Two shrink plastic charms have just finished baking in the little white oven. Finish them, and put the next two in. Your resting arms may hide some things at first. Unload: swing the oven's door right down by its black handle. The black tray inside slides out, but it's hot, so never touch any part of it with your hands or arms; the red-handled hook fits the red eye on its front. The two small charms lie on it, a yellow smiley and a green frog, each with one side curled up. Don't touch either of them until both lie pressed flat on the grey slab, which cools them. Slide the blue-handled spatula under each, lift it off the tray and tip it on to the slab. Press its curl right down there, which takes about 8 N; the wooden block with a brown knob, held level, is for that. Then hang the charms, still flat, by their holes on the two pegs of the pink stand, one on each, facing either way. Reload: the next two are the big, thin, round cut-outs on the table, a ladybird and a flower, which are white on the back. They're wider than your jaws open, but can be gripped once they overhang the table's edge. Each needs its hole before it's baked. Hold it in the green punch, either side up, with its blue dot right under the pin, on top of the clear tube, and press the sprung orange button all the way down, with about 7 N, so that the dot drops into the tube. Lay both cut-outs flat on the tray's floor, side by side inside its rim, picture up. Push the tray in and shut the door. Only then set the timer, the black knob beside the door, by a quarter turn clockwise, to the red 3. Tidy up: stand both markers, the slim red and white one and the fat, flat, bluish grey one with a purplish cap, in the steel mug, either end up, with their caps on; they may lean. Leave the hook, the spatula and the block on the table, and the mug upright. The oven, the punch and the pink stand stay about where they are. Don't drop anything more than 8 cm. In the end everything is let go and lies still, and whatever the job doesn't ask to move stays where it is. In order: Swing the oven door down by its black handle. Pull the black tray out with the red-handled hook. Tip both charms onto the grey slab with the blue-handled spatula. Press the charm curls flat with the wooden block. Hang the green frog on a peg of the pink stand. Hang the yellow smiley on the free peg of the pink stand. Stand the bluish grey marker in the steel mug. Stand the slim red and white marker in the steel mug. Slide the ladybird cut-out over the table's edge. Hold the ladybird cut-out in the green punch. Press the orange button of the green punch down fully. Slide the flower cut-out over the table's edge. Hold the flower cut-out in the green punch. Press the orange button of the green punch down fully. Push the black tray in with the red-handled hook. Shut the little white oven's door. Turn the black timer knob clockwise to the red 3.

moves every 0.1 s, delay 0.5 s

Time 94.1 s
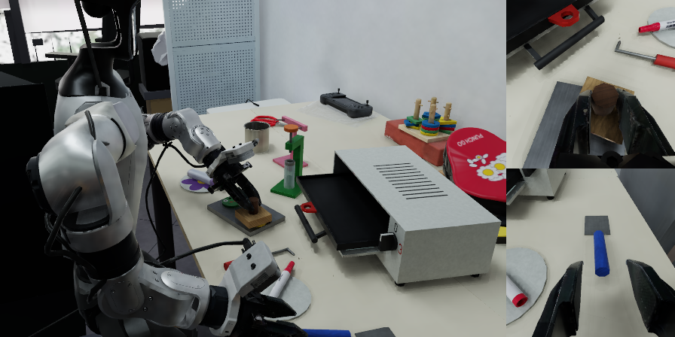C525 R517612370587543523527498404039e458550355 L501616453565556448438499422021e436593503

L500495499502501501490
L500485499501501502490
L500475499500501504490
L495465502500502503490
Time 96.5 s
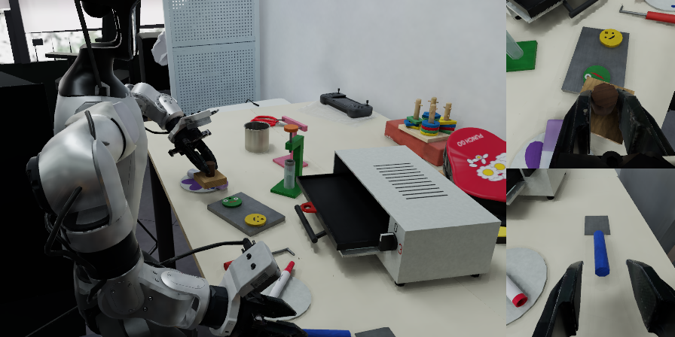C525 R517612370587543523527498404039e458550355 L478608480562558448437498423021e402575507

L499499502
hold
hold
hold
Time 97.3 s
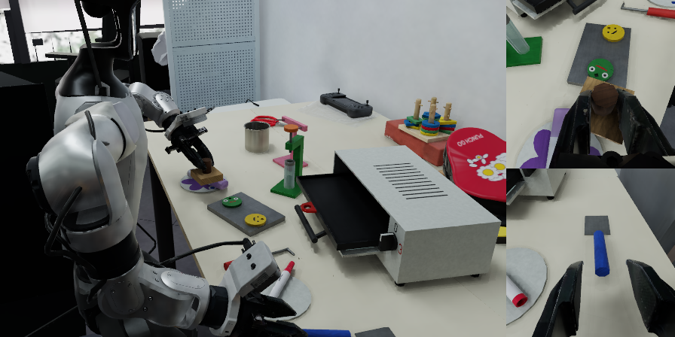C525 R517612370587543523527498404039e458550355 L475608484563558448436499423021e399573506

L490498538501493499490
L489497538501492499490
L488497539501490499490
L488497537501490499490
L488497538501490499490
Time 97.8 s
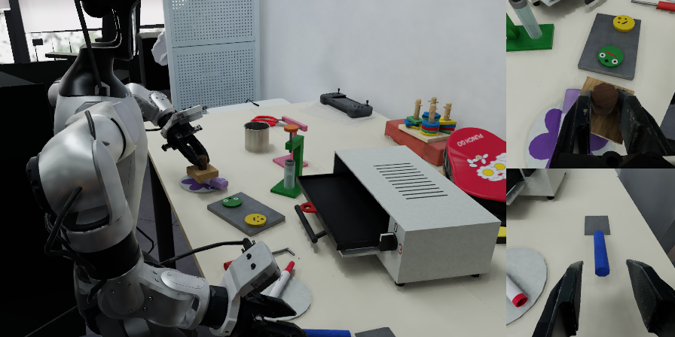C525 R517612370587543523527498404039e458550355 L472609492566558451442498419021e396573503

L487497540500490499490
L487497539500490500490
L487497539500489499490
L487497540500488499490
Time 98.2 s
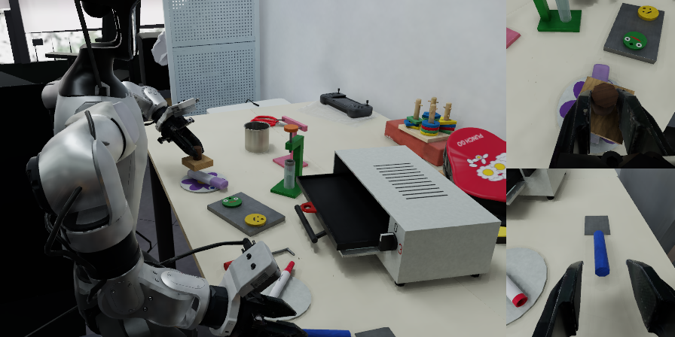C525 R517612370587543523527498404039e458550355 L468609505571557459450499413021e393573501

L489497537501489499490
L488498538501489500490
L488499539501488499490
L489499536501489499490
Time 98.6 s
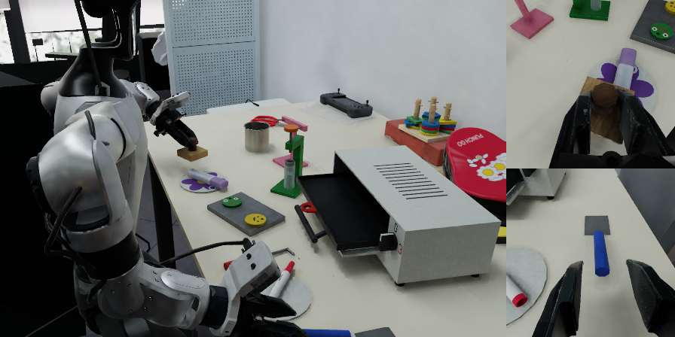C525 R517612370587543523527498404039e458550355 L464608517575557466460499408021e393573501

L488504535500488500490
L488508534500488500490
L488510532500488500490
L491507521500492501490
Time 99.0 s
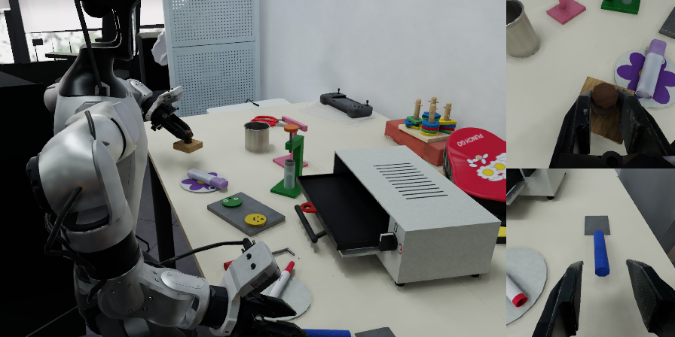C525 R517612370587543523527498404039e458550355 L460608529579557476472499404021e394574501

L493510513500494501490
L496513509500495501490
L498513509501495500490
L498512508501495501490
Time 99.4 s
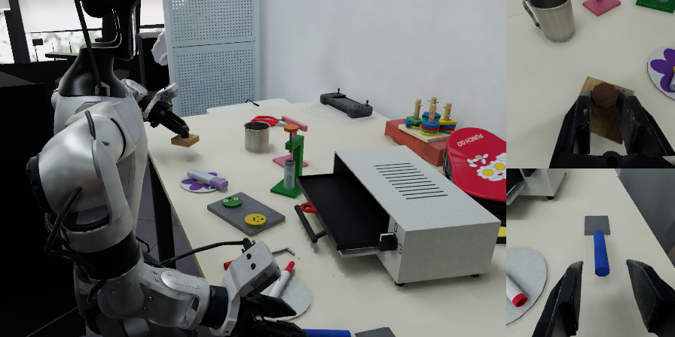C525 R517612370587543523527498404039e458550355 L456609542583555489487500401021e397576503

L498507505
L500506503
L501506502
L501506501
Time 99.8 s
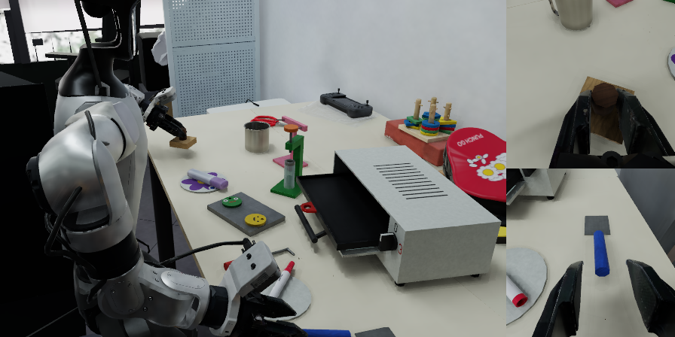C525 R517612370587543523527498404039e458550355 L454614548583555496496499400021e399578504

L500507501
L500507501
L500506501
L500504501
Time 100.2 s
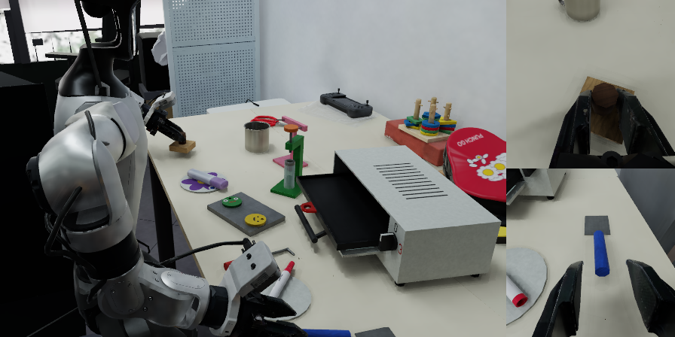C525 R517612370587543523527498404039e458550355 L453617549583556499500500400021e400580504

hold
hold
hold
L500499500500500500524
